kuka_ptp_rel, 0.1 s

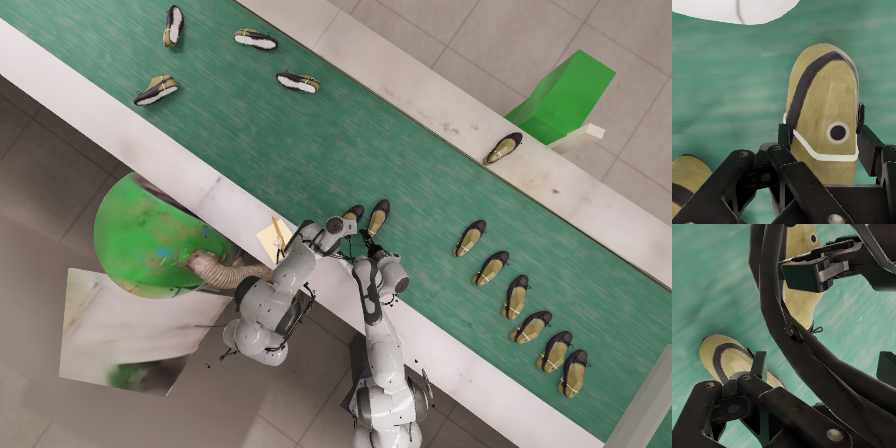R joints 41 33 -2 -103 71 161 1, 584 178 177, 25 59 -77, 36 68 64, 89. L joints 11 28 -10 -128 4 157 4, 553 293 53, 4 -5 -100, 14 99 -4, 56. Camera 496 260 1511, 5 4 -100, 57 -82 -1

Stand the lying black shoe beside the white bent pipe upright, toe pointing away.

R: PTP_REL {A1 -0.04, A2 -0.02, A3 0.03, A4 -0.04, A5 0.02, A6 0.00, A7 -0.05}
R: GRIP(88.4)
L: PTP_REL {A1 -0.35, A2 -0.04, A3 0.29, A4 0.00, A5 0.14, A6 -0.04, A7 0.02}
L: GRIP(24.0)
